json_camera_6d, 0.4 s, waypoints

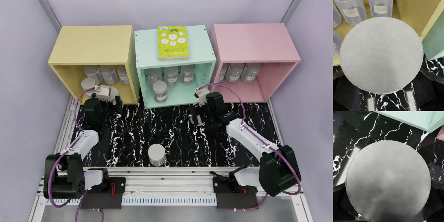R 166 17 971, -34 -21 92, 88 -42 23, 81. L -271 -50 981, 17 -67 72, 98 15 -10, 81. Camera 974, -1 -49 -87
{"right": {"position": [0.166, 0.017, 0.971], "rotation": [-0.336, -0.884, -0.324, 0.880, -0.417, 0.227], "gripper": 0.081}, "left": {"position": [-0.271, -0.050, 0.981], "rotation": [0.044, -0.726, -0.686, 0.984, 0.150, -0.095], "gripper": 0.081}}

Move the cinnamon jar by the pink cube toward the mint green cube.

{"right": {"position": [0.122, -0.012, 0.977], "rotation": [-0.404, -0.812, -0.420, 0.785, -0.544, 0.296], "gripper": 0.049}, "left": {"position": [-0.308, -0.077, 1.005], "rotation": [0.029, -0.695, -0.719, 0.995, 0.092, -0.049], "gripper": 0.050}}
